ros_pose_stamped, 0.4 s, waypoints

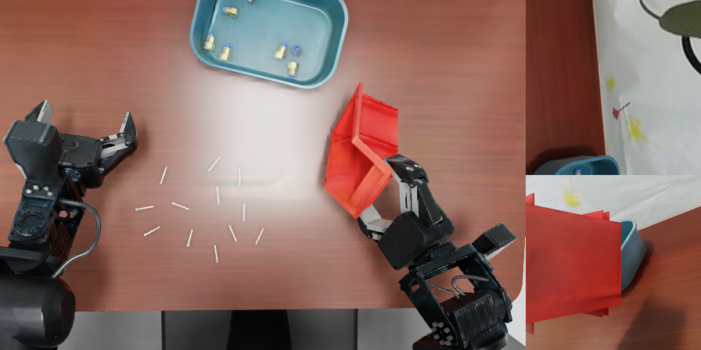R 250 -160 198, 73 44 -52, -66 26 -71, 92. L 357 232 162, 80 -11 -59, -15 -99 -2, 107. Camera 301 -6 855, -7 -1 -100, -1 -100 1
right_pose: {position: {x: 0.2502, y: -0.1596, z: 0.1983}, orientation: {x: -0.598, y: 0.633, z: -0.103, w: 0.481}}
right_gripper: {position: 0.0920}
left_pose: {position: {x: 0.3573, y: 0.2321, z: 0.1616}, orientation: {x: 0.888, y: -0.070, z: 0.454, w: 0.024}}
left_gripper: {position: 0.1066}

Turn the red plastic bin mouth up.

right_pose: {position: {x: 0.2541, y: -0.1562, z: 0.1804}, orientation: {x: -0.442, y: 0.761, z: 0.017, w: 0.475}}
right_gripper: {position: 0.0517}
